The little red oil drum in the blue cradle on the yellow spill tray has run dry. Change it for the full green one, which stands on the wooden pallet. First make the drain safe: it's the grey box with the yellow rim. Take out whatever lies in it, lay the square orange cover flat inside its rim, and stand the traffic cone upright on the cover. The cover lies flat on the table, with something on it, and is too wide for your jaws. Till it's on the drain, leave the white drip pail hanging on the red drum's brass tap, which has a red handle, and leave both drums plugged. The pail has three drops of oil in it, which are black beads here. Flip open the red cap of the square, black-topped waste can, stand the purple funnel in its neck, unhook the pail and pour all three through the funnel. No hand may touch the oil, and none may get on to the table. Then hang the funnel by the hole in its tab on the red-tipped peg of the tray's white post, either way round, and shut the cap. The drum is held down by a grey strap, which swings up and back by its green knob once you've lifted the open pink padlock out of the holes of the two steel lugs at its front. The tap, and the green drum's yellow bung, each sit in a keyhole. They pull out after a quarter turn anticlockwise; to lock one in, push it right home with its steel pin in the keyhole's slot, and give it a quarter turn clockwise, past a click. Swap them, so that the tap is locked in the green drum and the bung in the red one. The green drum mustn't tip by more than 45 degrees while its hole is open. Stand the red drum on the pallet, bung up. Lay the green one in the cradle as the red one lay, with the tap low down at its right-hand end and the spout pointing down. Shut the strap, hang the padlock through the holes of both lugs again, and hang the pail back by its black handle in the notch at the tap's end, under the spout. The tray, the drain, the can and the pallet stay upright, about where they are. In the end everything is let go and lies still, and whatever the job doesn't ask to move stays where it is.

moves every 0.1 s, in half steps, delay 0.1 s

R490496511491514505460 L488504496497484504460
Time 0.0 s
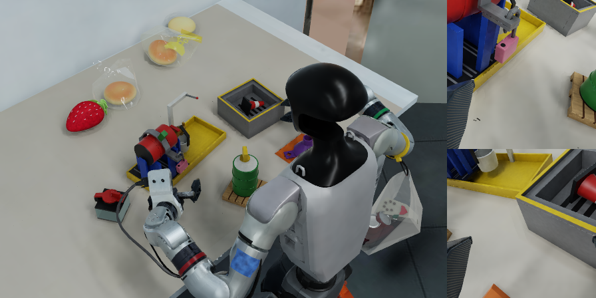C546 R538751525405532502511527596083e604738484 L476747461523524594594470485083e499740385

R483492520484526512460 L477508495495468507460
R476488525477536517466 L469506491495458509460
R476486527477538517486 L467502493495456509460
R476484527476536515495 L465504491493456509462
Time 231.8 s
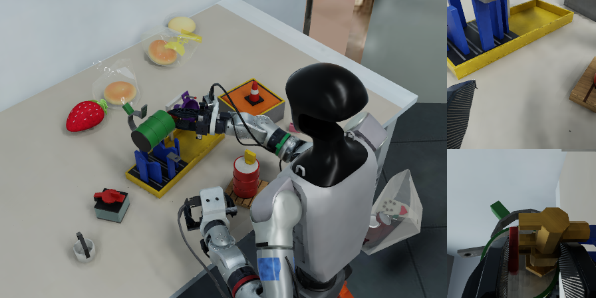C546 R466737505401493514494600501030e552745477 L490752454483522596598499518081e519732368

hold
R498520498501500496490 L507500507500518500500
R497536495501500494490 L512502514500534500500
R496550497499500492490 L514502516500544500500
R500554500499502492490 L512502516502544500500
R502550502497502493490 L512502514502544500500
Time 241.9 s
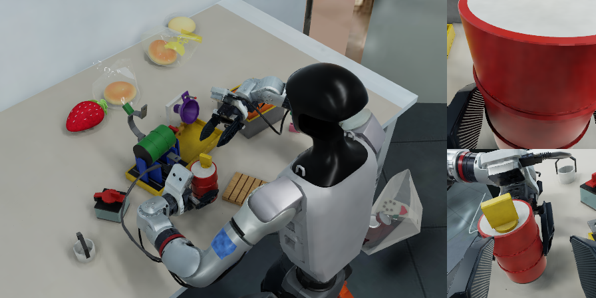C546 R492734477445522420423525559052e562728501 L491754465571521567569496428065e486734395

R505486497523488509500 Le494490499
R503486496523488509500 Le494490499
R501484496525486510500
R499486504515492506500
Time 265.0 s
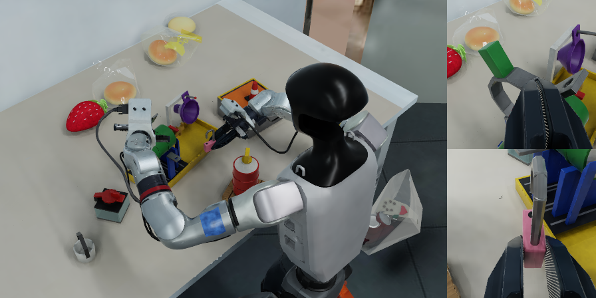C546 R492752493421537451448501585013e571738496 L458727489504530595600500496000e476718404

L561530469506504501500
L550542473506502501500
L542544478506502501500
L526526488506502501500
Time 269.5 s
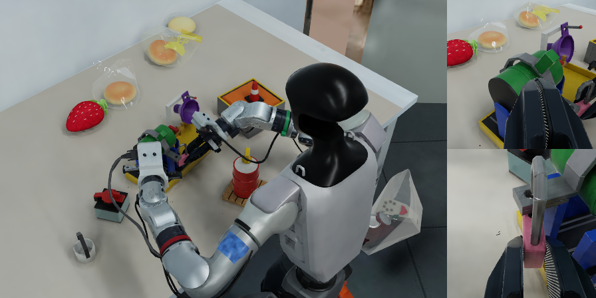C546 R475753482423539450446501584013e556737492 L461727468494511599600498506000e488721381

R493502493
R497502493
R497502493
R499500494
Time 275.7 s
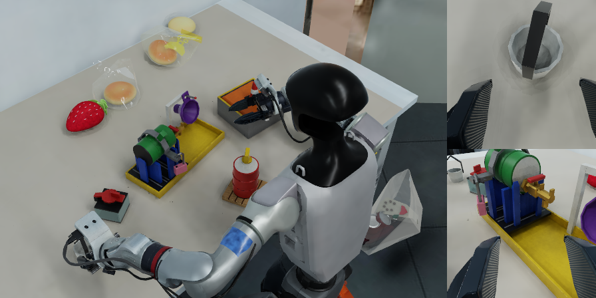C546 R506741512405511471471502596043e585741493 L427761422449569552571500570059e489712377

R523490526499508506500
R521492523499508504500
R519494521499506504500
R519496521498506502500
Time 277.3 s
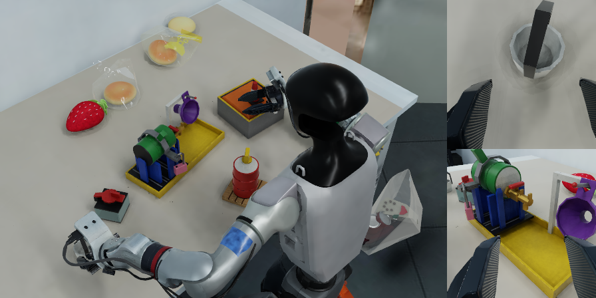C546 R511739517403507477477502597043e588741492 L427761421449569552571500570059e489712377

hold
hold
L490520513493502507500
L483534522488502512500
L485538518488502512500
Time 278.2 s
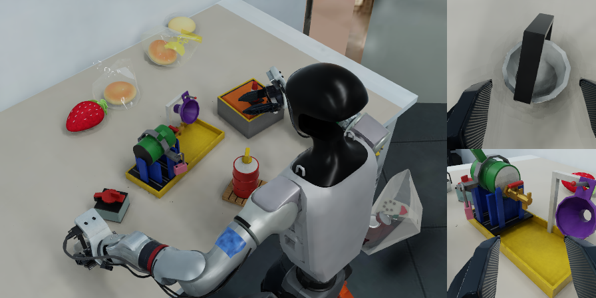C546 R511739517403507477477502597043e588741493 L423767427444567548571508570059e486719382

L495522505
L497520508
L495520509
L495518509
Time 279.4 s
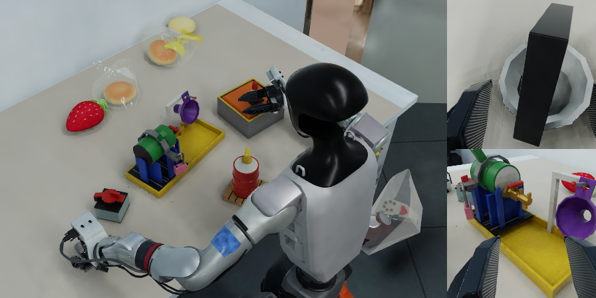C546 R511739517403507477477502597043e588741493 L420772428444569547571510570059e484723387

L501502504
hold
hold
hold
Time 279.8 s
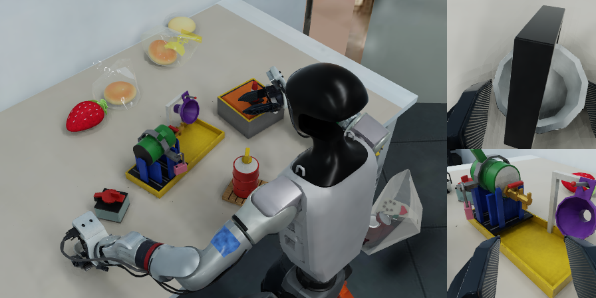C546 R511739517403507477477502597043e588741493 L420772429445569547572510569059e484723387

hold
L500500500500500500476
L500500500500500500476
L500500500500500500486
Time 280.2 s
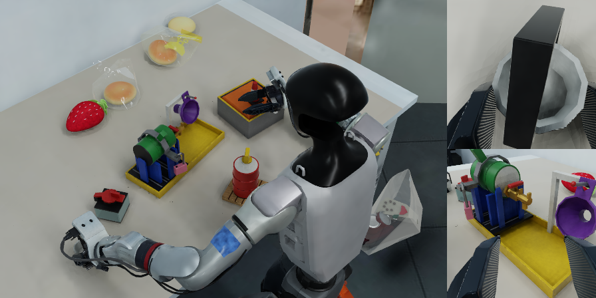C546 R511739517403507477477502597043e588741493 L420772429445569547572510569048e484723387

L500500500500500500490
L500500500500500500490
L500500500500500500490
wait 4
L506462503500502500490
L513424506500506500490
L537422526502518500490
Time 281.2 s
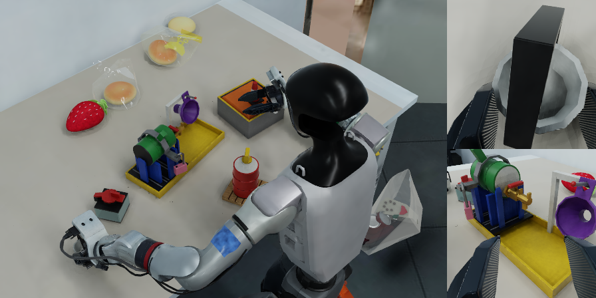C546 R511739517403507477477502597043e588741493 L420769428445569547572512568046e484721386

L556444545506526501490
L558466545506526501490
L558470547506530503490
L561472549505534505490
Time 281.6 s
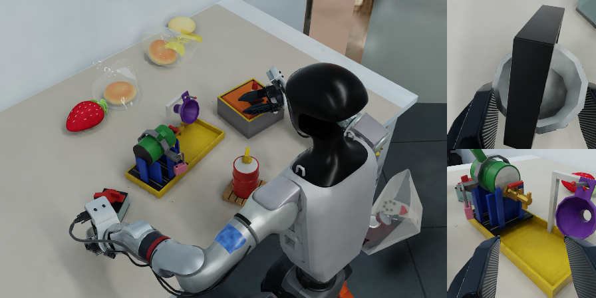C546 R511739517403507477477502597043e588741493 L430762433453570554582511556046e486714381

L560480545506532503490
L562480546506532503490
L564478548505534505490
L560482543501532504490
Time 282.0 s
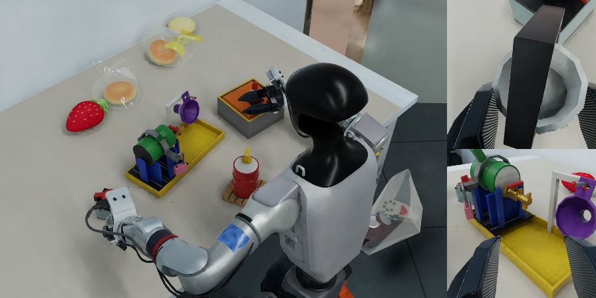C546 R511739517403507477477502597043e588741493 L440760439463569563590510542046e487711379

L562482546503532505490
L566484544501534504490
L563488538502532502490
L563486538501532504490
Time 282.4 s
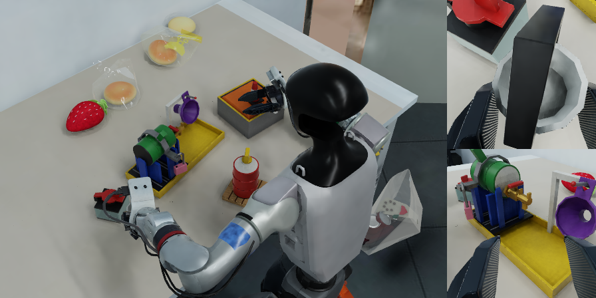C546 R511739517403507477477502597043e588741493 L452758447475568569597511523046e488709379

L569488540502534502490
L565492536500532502490
L567496536500532502490e493508507
L572498535498532502490e492512511
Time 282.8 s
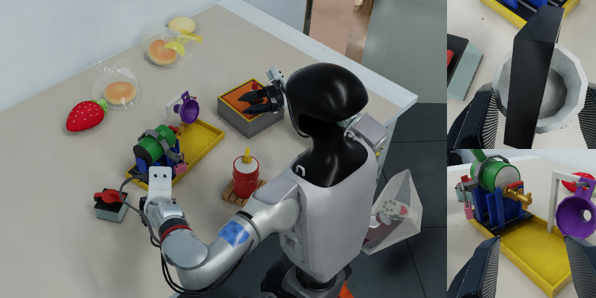C546 R511739517403507477477502597043e588741493 L464755454490566574599514502046e486709380

L566498532498530500490
L569502528496532499490
L572504531496532499490
L571504529496530499490
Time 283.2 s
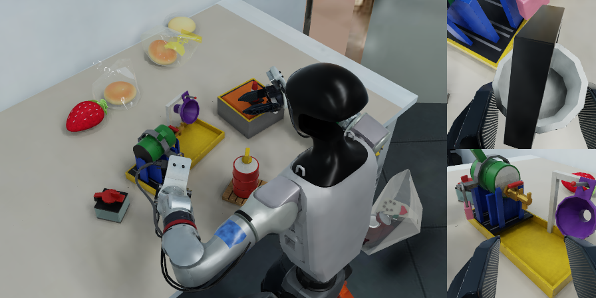C546 R511739517403507477477502597043e588741493 L474753461502565576598515485046e485710383

L566506532494524497490
L563506540494520497490
L562504544494518499490
L547508549492504499490
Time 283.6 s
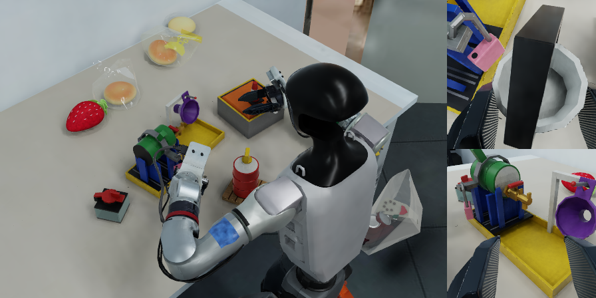C546 R511739517403507477477502597043e588741493 L485751469513565575594517470046e481715390

L534504560492490497490
L527504563493482495490
L515506561490476497490
L509502564492472499490
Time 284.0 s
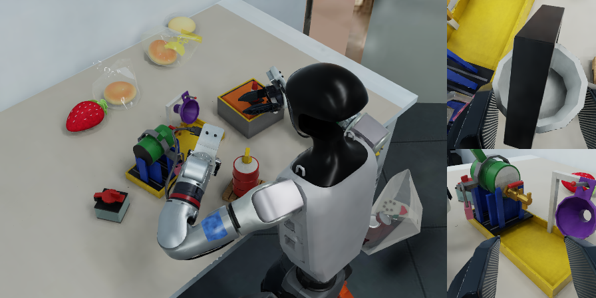C546 R511739517403507477477502597043e588741493 L491749483508564576595517475046e478723408

L508500568492472499490
L500504567492468499490
L502504571494466497490
L502504557496472497490
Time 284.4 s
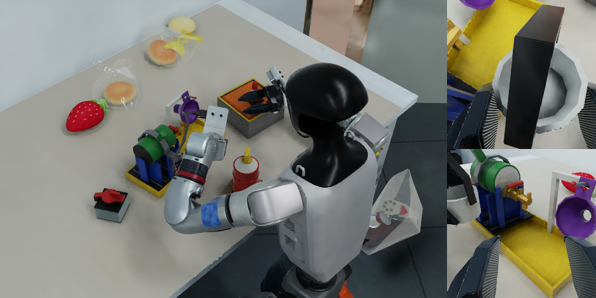C546 R511739517403507477477502597043e588741493 L492748497495566575598516493046e480728425

L496512544497468495490
L485520536499460494490
L487528530499456490490
L481532521501454490490
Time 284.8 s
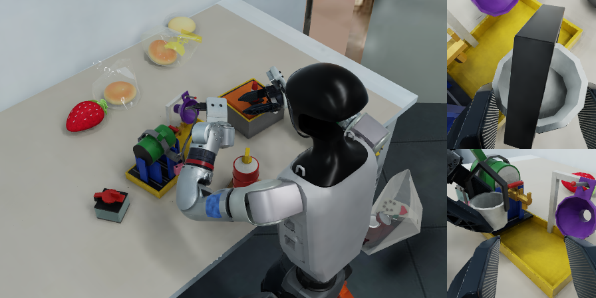C546 R511739517403507477477502597043e588741493 L490750504482567572598514512046e485730433

L482534512501458490490
L484528510503464492490
L488520510503472494490
L495508509503484496490
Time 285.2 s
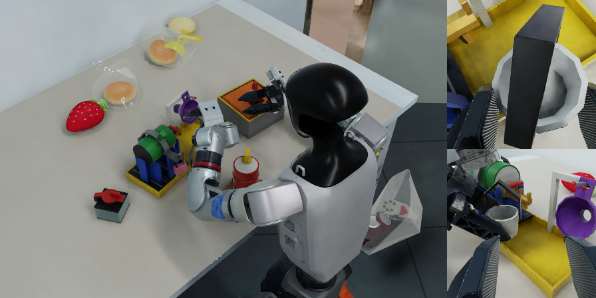C546 R511739517403507477477502597043e588741493 L487757505468569565593508537046e490734436

L499506508502488498490
L499506508502488498490
L499508508503486496490
L499508508503486496490
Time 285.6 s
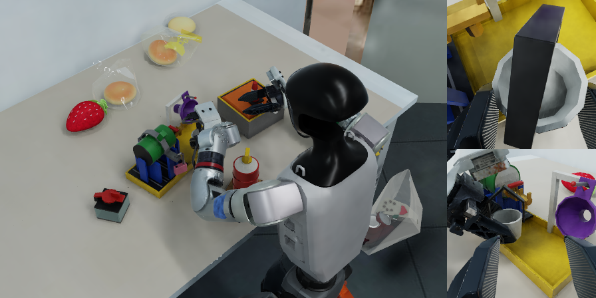C546 R511739518403507477477502597043e588741493 L485759506463569562589506546046e492736437

L501508508503486496490
L501506508502488498490
L503500507502494498490
L505496507
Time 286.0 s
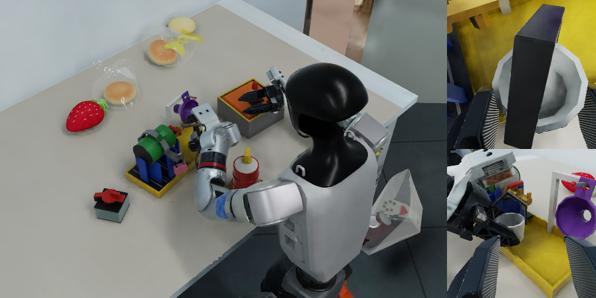C546 R511739518403507477477502597043e588741493 L483762506459570558584504555046e494736438

L509494507
L511494508
L511492508
L513492508
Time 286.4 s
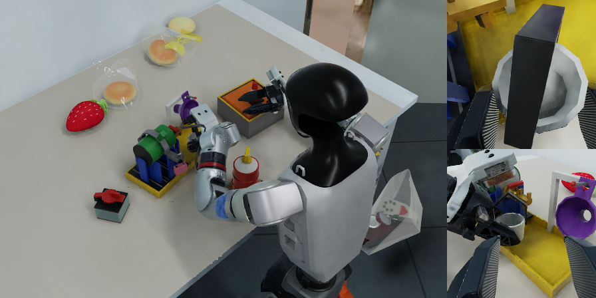C546 R511739518403507477477502597043e588741493 L483762506458570558583504555046e494736438

L511492506
L507492505
L504494503
hold
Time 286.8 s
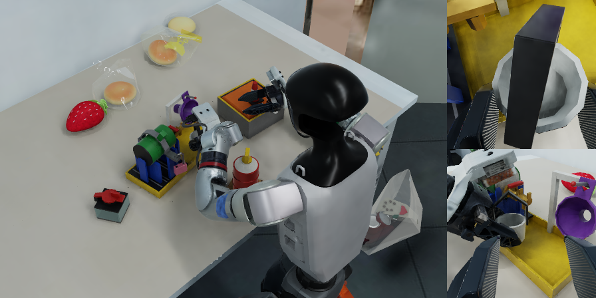C546 R511739518403507477477502597043e588741493 L484761507459570559584503554046e494736438

hold
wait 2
L498502512505490491490
L497504522509482479490
L494506527513474470490
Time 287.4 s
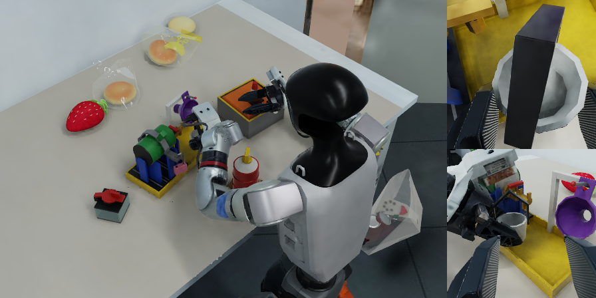C546 R511739518403507477477502597043e588741493 L485761508460570559583500556046e495736439

L486506526513470470490
L480506523509468477490
L477504519506466487490
L469504516503462494490
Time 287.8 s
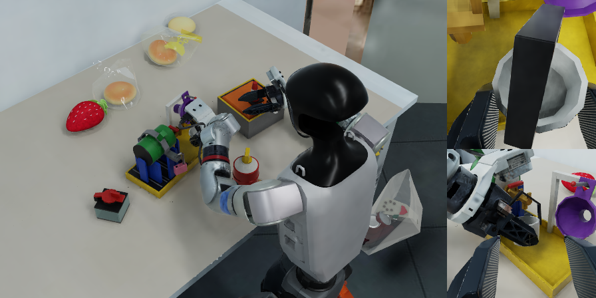C546 R511739518403507477477502597043e588741493 L484761513462572557572484568046e498735443

L462504513500458498490
L462504511500460500490
L465506505498464500490
L476506500498476500490
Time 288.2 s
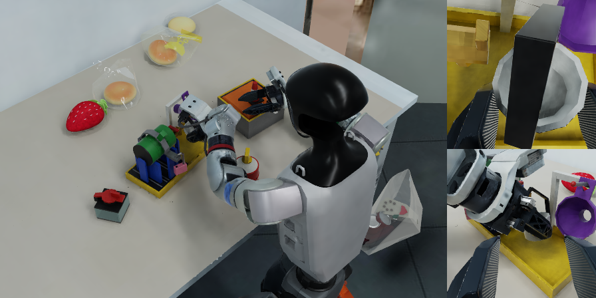C546 R511739518403507477477502597043e588741493 L479761517452573549555482581046e501731448

L482506495498486502490
L488504496500494502490
L490500497
L486500488500492502490
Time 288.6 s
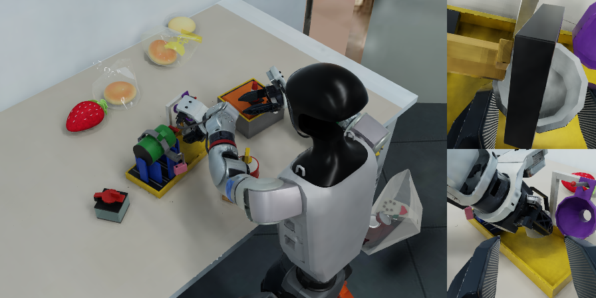C546 R511739518403507477477502597043e588741493 L477762516448573544548482586046e502729450

L479500479500488502490
L477500478500488502490
L482498485502492502490
L487500490497496506490
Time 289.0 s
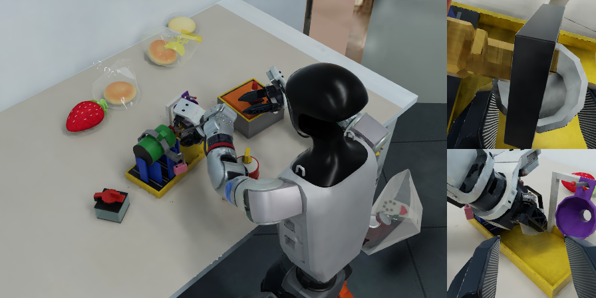C546 R511739518403507477477502597043e588741493 L474762513446574541543483589046e502731449

L489504490493498509490
L487510490486498516490
L487512490481500519490
L487510490481500519490
